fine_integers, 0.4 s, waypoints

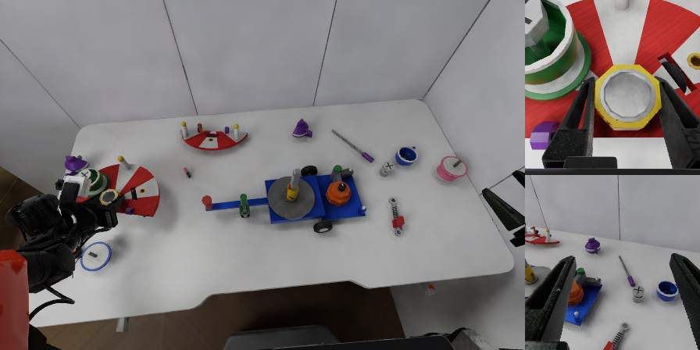R 250 -366 289, 93 36 0, 36 -93 -1, 70. L 393 408 86, 84 -20 -51, -22 -97 1, 42. Camera 73 61 688, 51 -5 -86, -9 -100 0
25005,-36608,28938,-20169,-3608,-20190,6973,39315,40809,8595,26136,-2875,14898,4209

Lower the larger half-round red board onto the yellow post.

25037,-36541,28953,-20154,-3638,-20180,7011,39088,28962,15898,26190,-3070,14927,2734
